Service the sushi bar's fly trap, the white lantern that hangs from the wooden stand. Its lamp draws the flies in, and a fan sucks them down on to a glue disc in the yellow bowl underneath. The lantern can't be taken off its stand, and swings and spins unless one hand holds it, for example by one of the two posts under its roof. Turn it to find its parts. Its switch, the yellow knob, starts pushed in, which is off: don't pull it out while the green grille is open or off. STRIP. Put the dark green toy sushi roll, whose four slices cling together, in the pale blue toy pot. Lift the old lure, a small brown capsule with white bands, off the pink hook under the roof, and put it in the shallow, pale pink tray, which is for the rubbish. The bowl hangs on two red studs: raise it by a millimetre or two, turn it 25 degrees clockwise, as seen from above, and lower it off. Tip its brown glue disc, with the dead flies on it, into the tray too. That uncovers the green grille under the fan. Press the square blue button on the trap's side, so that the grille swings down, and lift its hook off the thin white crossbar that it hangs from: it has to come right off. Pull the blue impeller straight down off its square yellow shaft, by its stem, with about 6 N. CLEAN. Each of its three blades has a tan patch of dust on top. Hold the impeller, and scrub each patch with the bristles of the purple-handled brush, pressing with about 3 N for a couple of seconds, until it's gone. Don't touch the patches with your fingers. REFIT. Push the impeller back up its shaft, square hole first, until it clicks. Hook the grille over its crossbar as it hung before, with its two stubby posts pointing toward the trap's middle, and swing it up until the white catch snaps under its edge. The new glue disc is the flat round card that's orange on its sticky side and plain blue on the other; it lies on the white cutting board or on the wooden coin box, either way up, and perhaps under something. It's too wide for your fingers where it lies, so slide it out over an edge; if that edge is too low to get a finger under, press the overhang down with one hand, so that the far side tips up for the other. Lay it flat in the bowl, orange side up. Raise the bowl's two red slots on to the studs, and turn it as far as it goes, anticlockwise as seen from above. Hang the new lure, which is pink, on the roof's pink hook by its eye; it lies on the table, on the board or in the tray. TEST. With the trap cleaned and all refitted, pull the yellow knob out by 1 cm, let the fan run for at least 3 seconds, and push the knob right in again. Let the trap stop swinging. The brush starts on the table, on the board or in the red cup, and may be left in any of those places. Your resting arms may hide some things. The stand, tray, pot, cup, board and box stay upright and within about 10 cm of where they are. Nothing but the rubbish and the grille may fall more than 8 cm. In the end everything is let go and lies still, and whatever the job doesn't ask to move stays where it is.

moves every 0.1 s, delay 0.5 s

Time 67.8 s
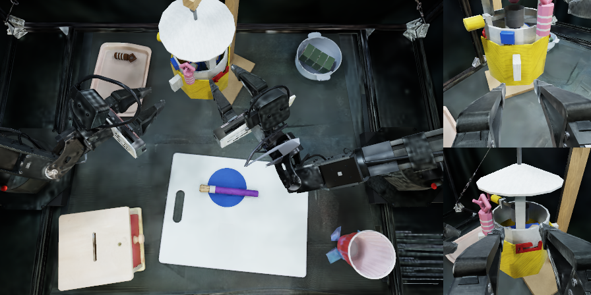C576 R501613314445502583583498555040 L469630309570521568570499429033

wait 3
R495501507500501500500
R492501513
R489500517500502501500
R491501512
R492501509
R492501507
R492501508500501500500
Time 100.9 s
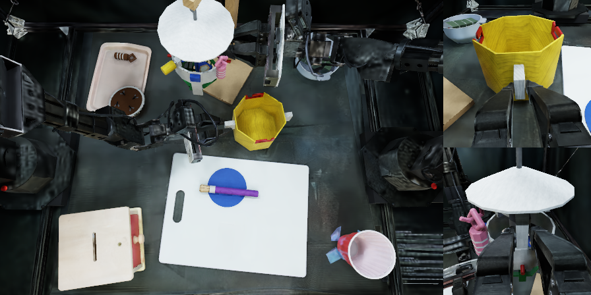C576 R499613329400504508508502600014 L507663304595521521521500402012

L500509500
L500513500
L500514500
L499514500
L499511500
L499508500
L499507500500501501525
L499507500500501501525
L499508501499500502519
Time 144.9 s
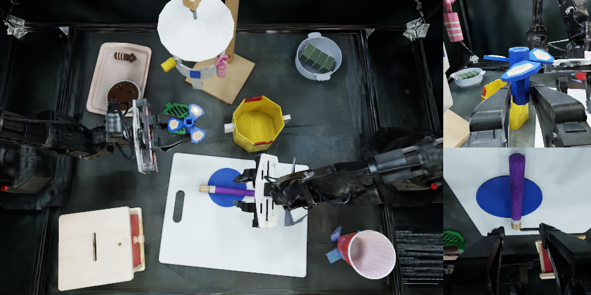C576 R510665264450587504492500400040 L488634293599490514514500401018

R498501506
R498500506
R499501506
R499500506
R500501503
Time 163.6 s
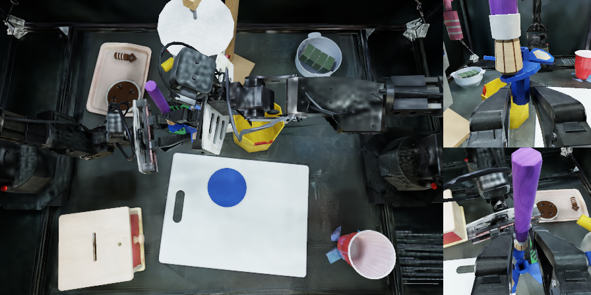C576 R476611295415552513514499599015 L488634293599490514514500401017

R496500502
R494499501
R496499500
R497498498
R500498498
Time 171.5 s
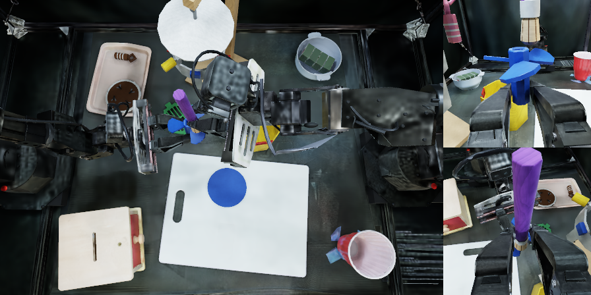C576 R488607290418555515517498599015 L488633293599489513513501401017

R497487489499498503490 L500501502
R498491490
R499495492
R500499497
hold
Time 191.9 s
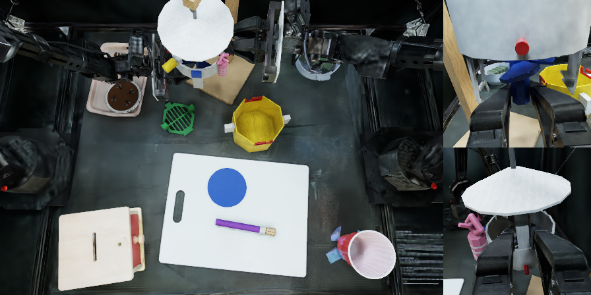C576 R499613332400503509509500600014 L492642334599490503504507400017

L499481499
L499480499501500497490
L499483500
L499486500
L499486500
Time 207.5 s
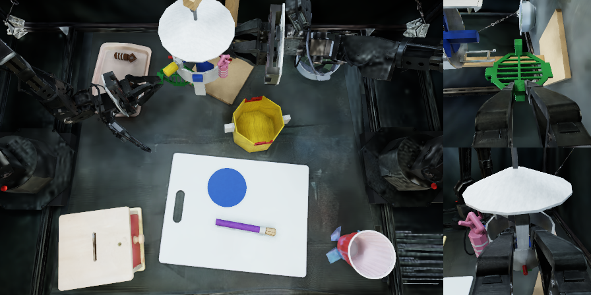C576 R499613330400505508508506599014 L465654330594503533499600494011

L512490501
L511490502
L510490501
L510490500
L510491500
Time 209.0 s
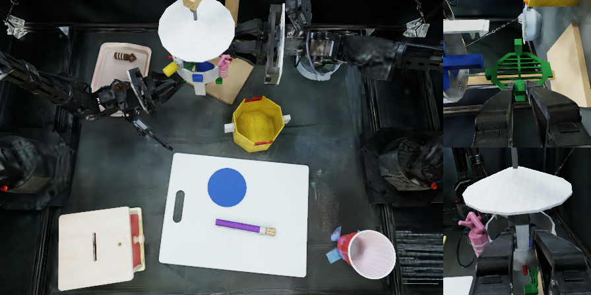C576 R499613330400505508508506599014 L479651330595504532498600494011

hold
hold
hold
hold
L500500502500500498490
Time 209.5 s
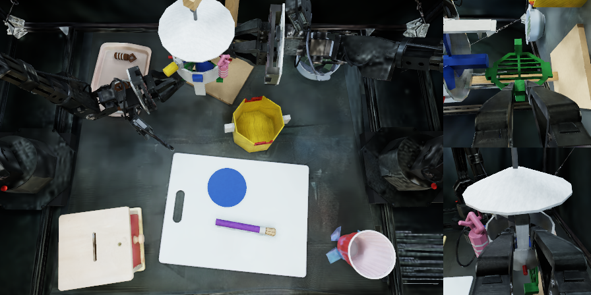C576 R499613330400505508508506599014 L479649330595503532499600494011

L501500503500499496490
L500502502
L500503502
L500504504
L501504508
L500505512
L499506515
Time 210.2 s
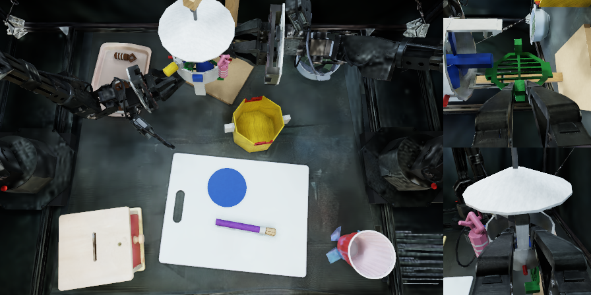C576 R499613330400505508508506599014 L480648331595499532503600494011

L498506512
L498505507
L498509503
L498511503
L498512503
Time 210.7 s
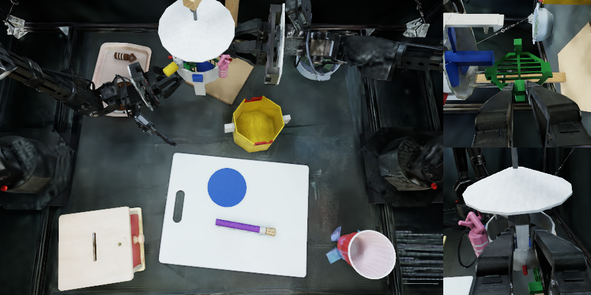C576 R499613330400505508508506599014 L481647333595498532504600494011

L498513502
L498510503
L498510502
L498511502
L498509502
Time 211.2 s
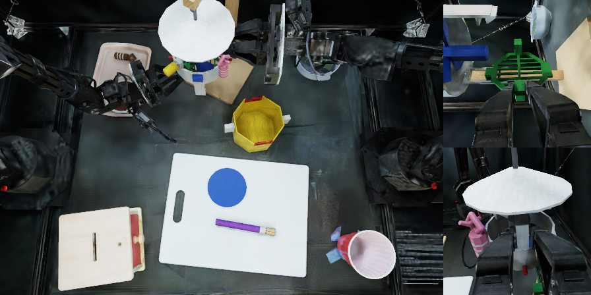C576 R499613330400505508508506599014 L481649334595498531504600494011

L498506502
L498505502
L498505502
L498504502
L498504502
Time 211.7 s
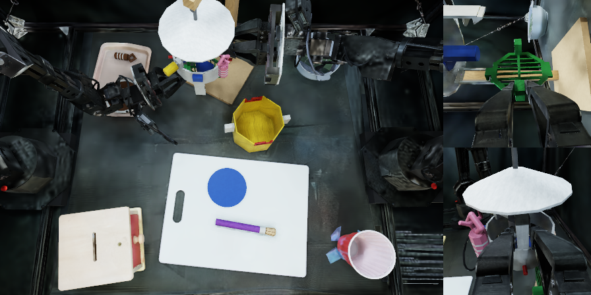C576 R499613330400505508508506600014 L481652334595498531504600494011

L498503502
L498503502
L498503502
L498502501496499502490
L498502499492499502490
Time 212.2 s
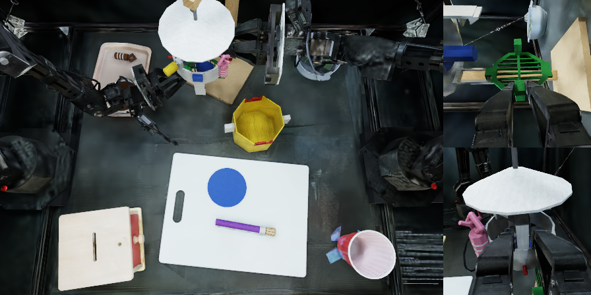C576 R499613330400505508508506600014 L481653334595498531504600494011

L497499497485499502490
L497497494481499502490
L496496492478499503490
L496494492478500502490
L496494492477500502490
L497493492478500502490
L497493492478500503490
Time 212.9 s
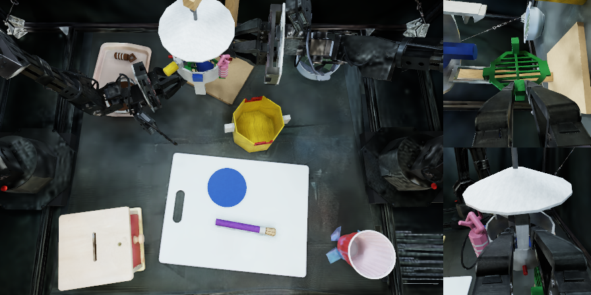C576 R499613330400505508508505600014 L481653334595502532503599483011

L497492493478500502490
L496492493478500502490
L497491494479501502490
L497492495479501503490
L498491497479501502490
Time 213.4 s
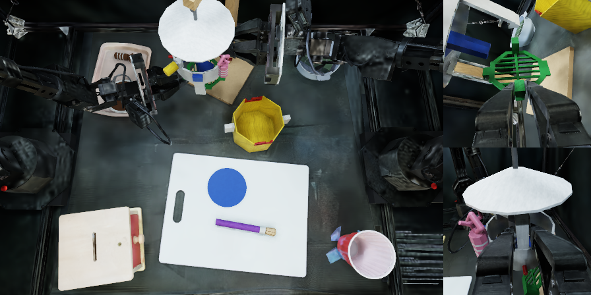C576 R499613330400505508508505600014 L481649331595514528502587451011

L499491497480501502490
L499491497480501503490
L500490498480502503490
L500490499480502502490
L500490500481502502490
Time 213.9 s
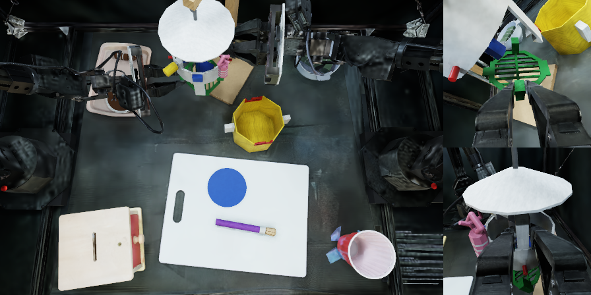C576 R499613330400505508508506599014 L480645328595524521501564423011

L500490500481502502490
L500490500481502502490
L500490501481502502490
L500490502480502502490
L500490503480502502490
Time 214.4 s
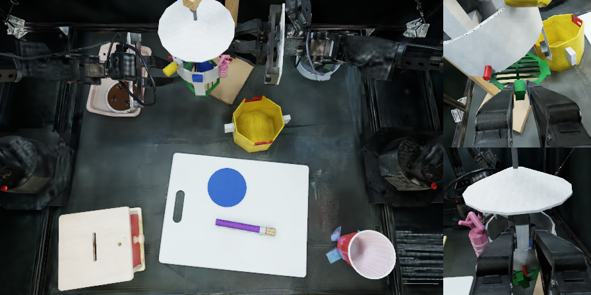C576 R499613330400505508508506599014 L479640328595531511500533406011

L501493503488502501490
L501497502496502500490
L501498501
L501498501
L501498501
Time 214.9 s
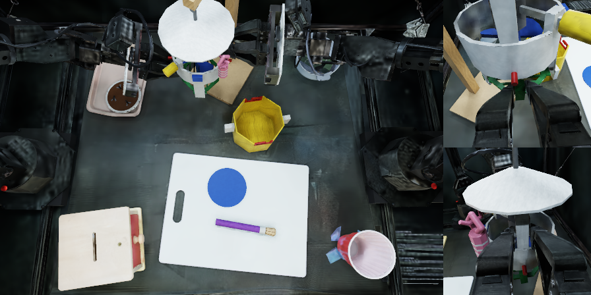C576 R499613329400505508508506600014 L479636328594534499499500400011

L502498500
L501498501
L501498500
L501498501
L501498501
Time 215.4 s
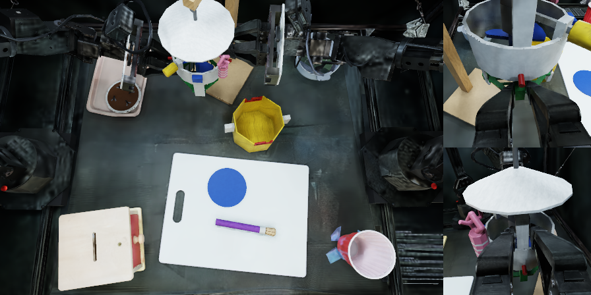C576 R499613329400505507508506600014 L479635329594535495497493400011

L501498500
L501498500
L501498501
L501498501
R500500500500500500528 L501500500504499500490
R500499500500500501528 L501501499507499500490
R500499499500500501521 L500501497505500500517
R499498498 L499501494503501500517
R499497498 L499501493502502500513
R499498498 L498502493
R500498498 L498503492
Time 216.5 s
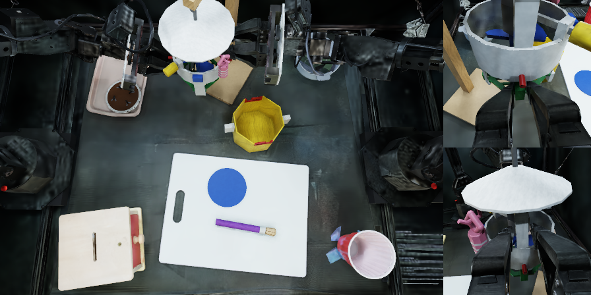C576 R499614330400506508508506599028 L479635330594535496498495400011

R500498498 L498503492
L499501494
R508499498 L499501495
R516498498 L500501497
R528497497 L492501499
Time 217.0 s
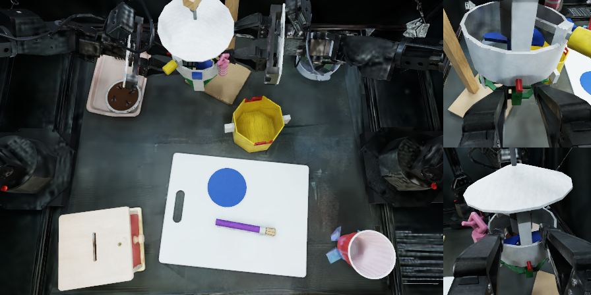C576 R499614330400505508509506599040 L479635330594534498499497400026

R538496498 L485501500
R531497499 L485500502
R523503493504502500495 L475500505
R518508486508503499495 L466501504
R513508487507503499500 L470501504500498500500
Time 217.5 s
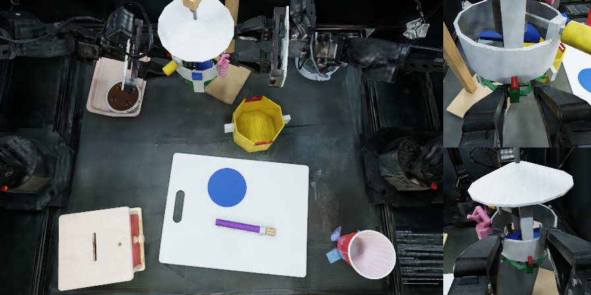C576 R502614329400505507508506600040 L479635329594535497497498400026

R506512480511503497500 L478504499504494498500
R503518475515505495500 L484507493508491496500
R502522469518504493500 L488509487512488496500
R502523469517504492500 L492511483514486498500
R503523472517503491500 L494513479516488502500
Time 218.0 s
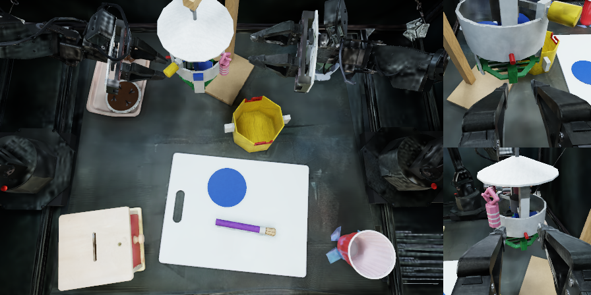C576 R514615327401505511511499599036 L469635328594534496496498400026

R503523472516502490500 L494515479516489504500
R504523473516501488500 L493517478516491508500
R503522472516499488500 L492519477515493511500
R503522472515498487500 L491521473512497514473
R503522473515497487500 L490522472509499517473
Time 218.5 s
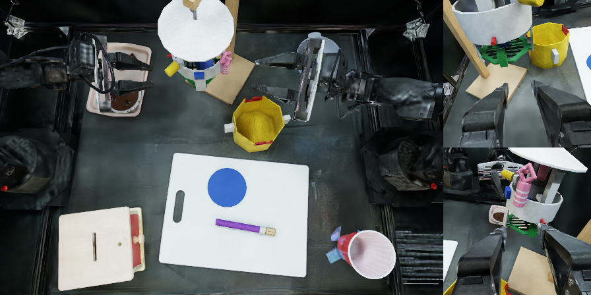C576 R516622316402509519515470594036 L464637323594529515510519402026

R503522473515496486500 L490523469502502518487
R503523473514496486500 L490524465496505519500
R503522473514495486500 L490525464492508519500
R504522473513494485500 L492523463489509518500
R504523473513493485500 L494519465488509518500
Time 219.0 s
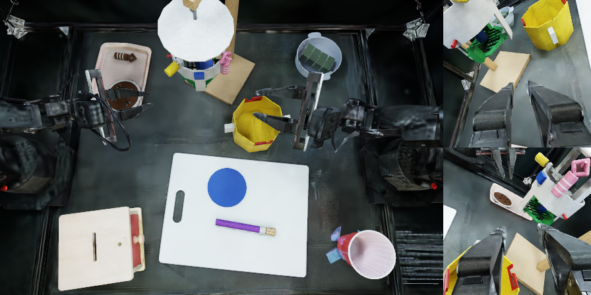C576 R518631305404519522507441580036 L461643311588535532511550414007

R503522473512492485500 L495517465489510518500
R502522472512491485500 L496515467490509518500
R501521472511490485500 L496515468491510519500
R499519472511490486500 L496514471490511517500
R499518472510489486500 L497513473484510514500
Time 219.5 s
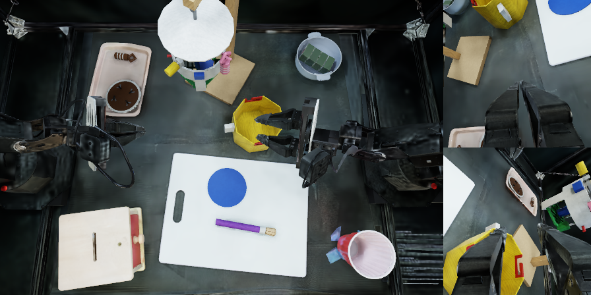C576 R520639295408533522487422561036 L456653296578560519486545412000

R499518471509488486500 L498512474478505509500
R500519470509488486500 L499510476475501506500
R499519469508487486500 L502506486483498503500
R500519469508486486500 L503503494491497502500
R497521472505487489500 L502502499496498502500
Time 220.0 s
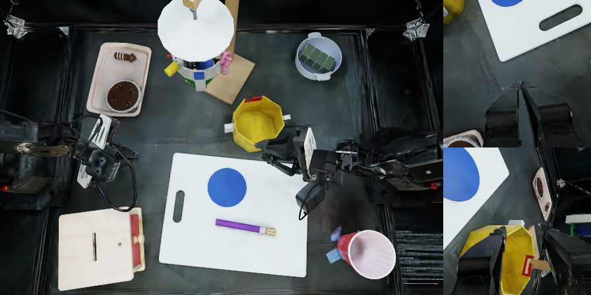C576 R522648284415549518460417538036 L453659281561579494461524411000

R494522476503490492500 L501502501
R493517483502492494500 L501502502
R492514488502495497500 L502502502
R491513492500497499500 L503500502
R491512494 L502500501
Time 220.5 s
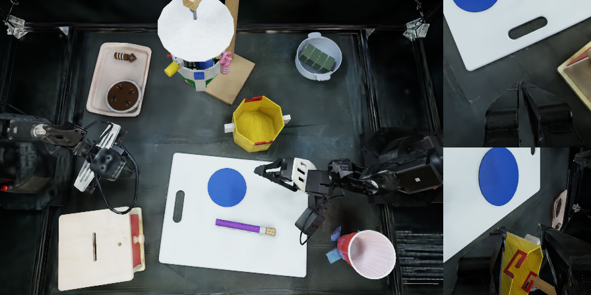C576 R524657273425564512437424514036 L452662273556579474457501410000

R492509495
R492507497
R492507497
R492506498
R492506498
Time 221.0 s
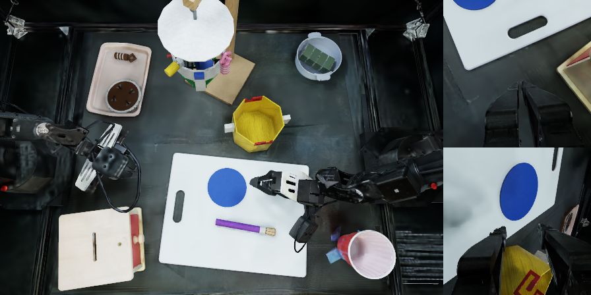C576 R522665269429570508431428508036 L452662273555579473457499410000

R493504499
R495502500
R496500500
R497500500
R497500500
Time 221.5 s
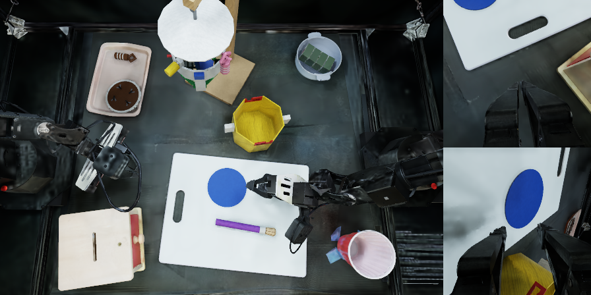C576 R521669268429570507431428506036 L453662273555579473457499410000

R497500500
R497499499
R498499500
hold
hold
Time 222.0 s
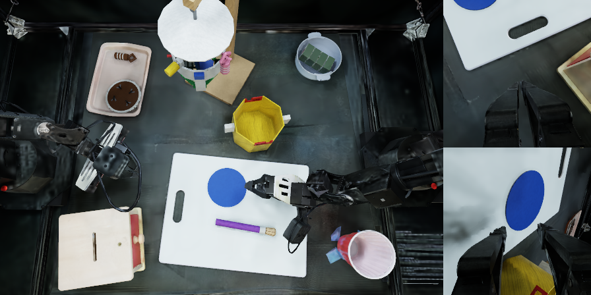C576 R520670268429570507431428506036 L453662273555579473457499410000

hold
hold
R499503500
R498506499
R497506499
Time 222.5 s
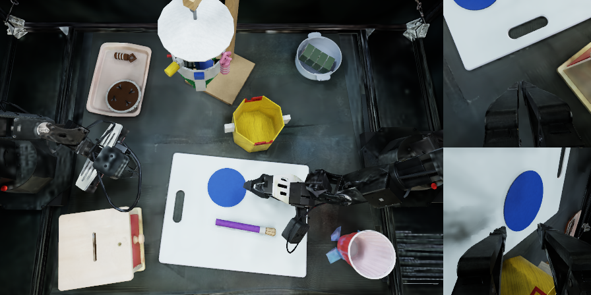C576 R519669268428569507431428506036 L453662273555579473457499410000

R498506499501499500500
R498507500
R499506500
R499506500
R499506500
R500505500
R500505500
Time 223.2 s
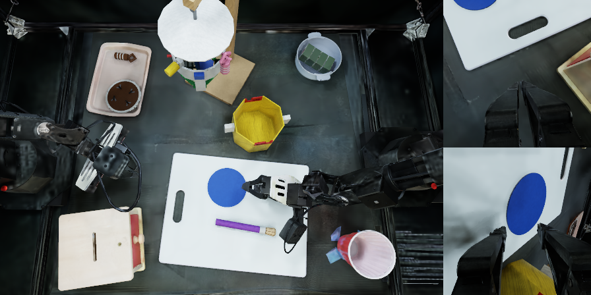C576 R518672267429570507431428507036 L453662273555579473457499410000

R500506500
R501506500
R500500500500500500500
R500500500
hold
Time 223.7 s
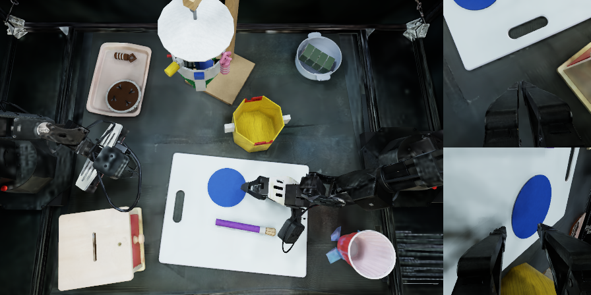C576 R518674267429570507431428506036 L453662273555579473457499410000

hold
hold
R497500500
R494501501
R491501502
